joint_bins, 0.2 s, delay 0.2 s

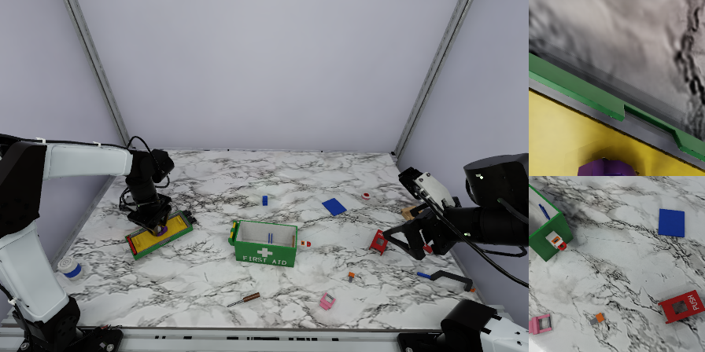R joints 34 37 53 -61 -2 -2, 162 -285 236, 58 43 -69, 60 -80 -1, 95. L joints -19 102 66 -54 0 -87, 294 300 45, 1 1 -100, 93 -37 1, 35. Camera -175 -1 643, 76 0 -65, 1 -100 1

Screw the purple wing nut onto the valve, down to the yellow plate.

128 128 128 128 128 128 255 127 128 127 128 127 203 92
